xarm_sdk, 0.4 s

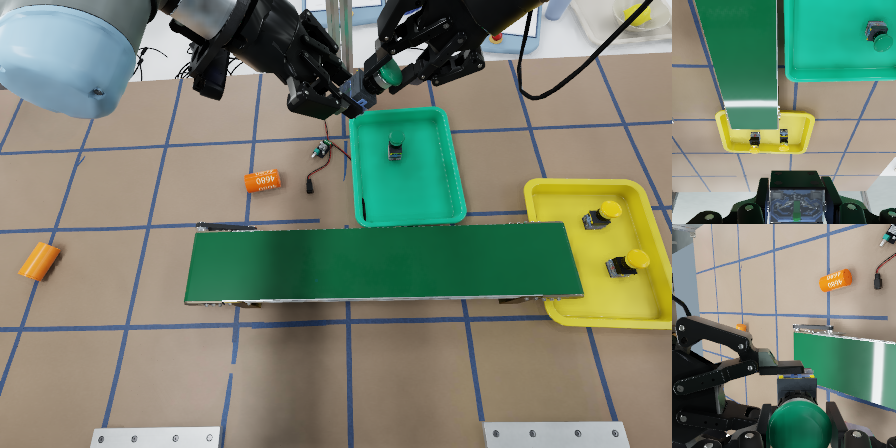R 521 -59 470, -1 71 -71, 0 -71 -71, 40. L 521 -18 436, 0 -66 -75, 100 1 0, 40. Camera 184 -18 792, 41 5 -91, -1 -100 -6
right.set_servo_cartesian([521.4, -59.1, 469.8, -135.0, 0.2, 0.4])
right.set_gripper_position(386)
left.set_servo_cartesian([521.2, -17.8, 435.7, -179.9, 41.2, 90.4])
left.set_gripper_position(384)

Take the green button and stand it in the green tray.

right.set_servo_cartesian([521.5, -59.1, 470.3, -135.0, 0.2, 0.4])
right.set_gripper_position(5)
left.set_servo_cartesian([521.4, -15.7, 437.4, -179.9, 41.2, 90.5])
left.set_gripper_position(769)
